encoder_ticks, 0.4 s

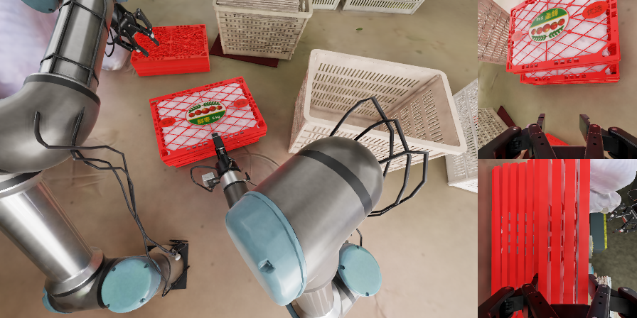R joints 126 -55 137 -245 -108 95, 430 83 150, 92 29 -26, 25 8 96, 70. L joints 91 -51 47 -86 -121 -13, 756 310 298, 1 -51 -86, -26 83 -50, 55. Camera 103 24 749, 39 -3 -92, -5 -100 2
3484,1419,3606,-744,815,3133,70,3087,1464,2582,1074,670,1895,55

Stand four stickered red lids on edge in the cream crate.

3488,1350,3617,-687,811,3134,30,3087,1464,2582,1074,670,1895,55
